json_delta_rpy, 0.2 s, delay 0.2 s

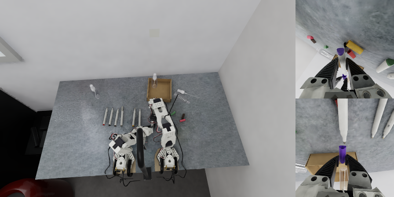R 257 -45 78, 32 7 -95, 12 99 12, 10. L 146 -29 37, 54 -54 -64, 28 84 -47, 11. Camera -135 -18 891, 48 0 -88, -4 -100 -2

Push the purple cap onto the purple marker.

{"right": {"position": {"x": -2.7, "y": 1.1, "z": -0.7}, "rotation": {"roll": -0.1, "pitch": -0.5, "yaw": 0.9}, "grip": 0.00}, "left": {"grip": 0.00}}
